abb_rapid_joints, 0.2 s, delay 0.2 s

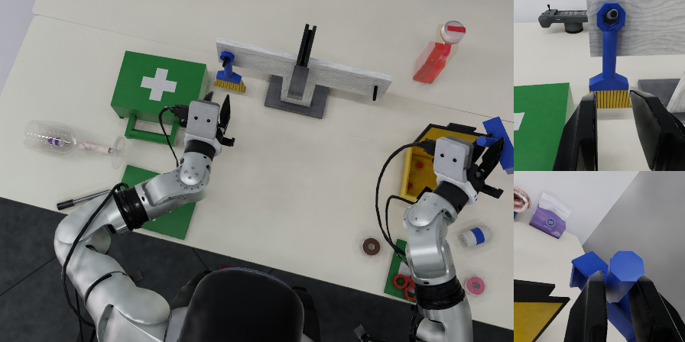R joints -36 -53 11 -18 31 52 -41, 395 -296 214, 89 -45 1, -36 -72 59, 14. L joints -45 57 -49 -14 -71 5 50, 394 148 126, 97 -1 -24, -1 -100 1, 23. Camera 74 -2 940, 25 6 -97, 24 -97 0
T_ROB_R: MoveAbsJ [-36.3,-52.6,11.2,-17.6,31.3,52.5,-40.9], vmax, fine, tool0;
T_ROB_R: g_MoveTo 13.8;
T_ROB_L: MoveAbsJ [-45.2,56.7,-48.7,-13.8,-71.2,5.4,50.3], vmax, fine, tool0;
T_ROB_L: g_MoveTo 23.2;

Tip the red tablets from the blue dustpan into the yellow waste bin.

T_ROB_R: MoveAbsJ [-35.0,-62.4,22.0,-16.7,20.2,40.0,-33.1], vmax, fine, tool0;
T_ROB_R: g_MoveTo 0.0;
T_ROB_L: g_MoveTo 23.4;
